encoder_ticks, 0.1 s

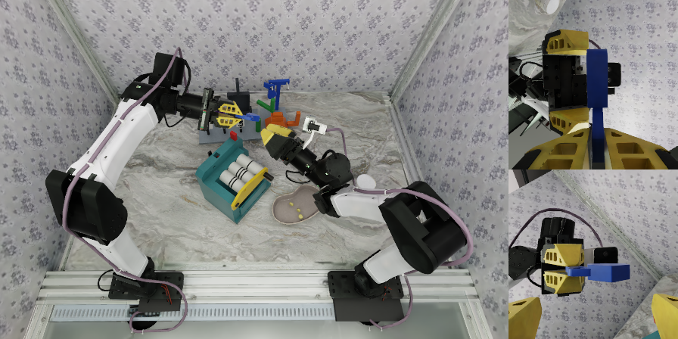R joints 32 89 32 79 -21 53, 321 -37 303, 55 76 34, 71 -22 -67, 74. L joints -18 100 97 -46 71 -82, 338 40 341, -6 -97 -25, 63 -23 74, 7. Camera -112 -3 855, 50 1 -86, 0 -100 -1
2411,3059,2408,2945,1812,2652,74,1847,3186,3156,1523,2860,1110,7

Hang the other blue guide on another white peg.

2411,3059,2408,2945,1812,2652,74,1845,3184,3146,1537,2867,1103,0
